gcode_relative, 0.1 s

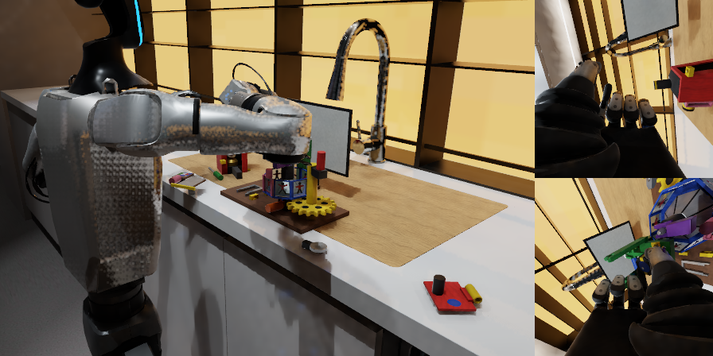R 359 -4 161, 59 -22 -78, -55 -81 -18, 27, tips -6 -76 142, -5 -118 143, 3 -82 91, 19 -84 92, 32 -91 85. L 318 247 205, 61 -72 35, 69 69 21, 32, tips -4 80 139, -3 126 140, 6 89 85, 19 95 84, 32 100 78. Camera -221 -670 378, 60 73 -33, 77 -64 0

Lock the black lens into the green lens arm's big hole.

T1 G91 G1 X-1.4 Y-1.4 Z-2.3 A0.0 B0.7 C0.9 S0.0
T2 G91 G1 X0.0 Y0.0 Z0.0 A0.0 B0.0 C0.0 S35.7
